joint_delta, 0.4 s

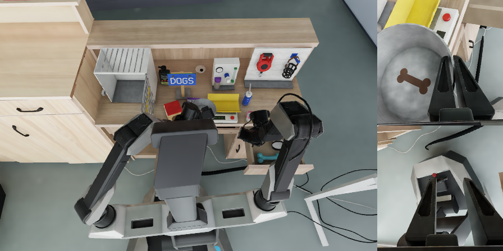R joints 2 104 -21 -21 12 27, 258 -287 103, 33 23 -91, -35 -87 -35, 27. L joints -52 140 -83 -28 -6 31, 343 -144 158, 39 -75 -53, -92 -28 -28, 5. Camera -109 -16 997, 46 -3 -89, -10 -100 -2

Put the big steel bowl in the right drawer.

R500500500500500500499 L452574451484534473495
